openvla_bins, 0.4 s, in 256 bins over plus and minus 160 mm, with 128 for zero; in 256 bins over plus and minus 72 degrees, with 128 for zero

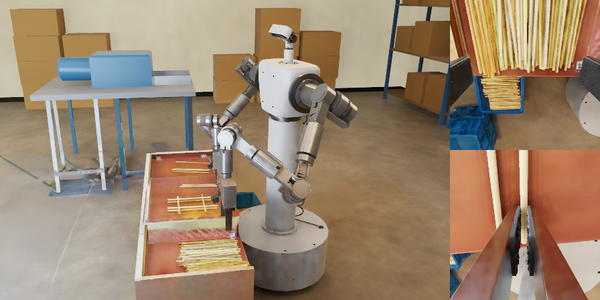R -33 162 2093, 3 98 22, -2 -22 98, 4. L 5 254 1519, 0 94 35, -16 -34 93, 94. Camera 922, 0 -94 -34

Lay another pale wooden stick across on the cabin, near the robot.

126 111 121 129 122 127 0 128 128 128 128 128 128 253
